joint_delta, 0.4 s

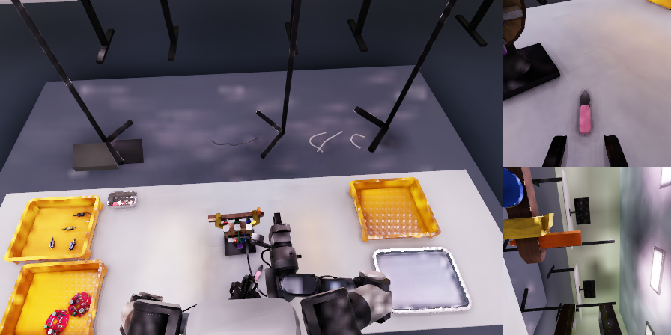R joints -36 -50 65 -139 62 83 -91, 364 -129 337, 100 5 1, -1 -8 100, 17. L joints -37 32 -95 -108 -51 69 -3, 203 -29 69, 74 -44 -51, -51 -86 0, 27. Camera -98 -22 1317, 57 -2 -82, -5 -100 -1

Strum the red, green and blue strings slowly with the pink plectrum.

done
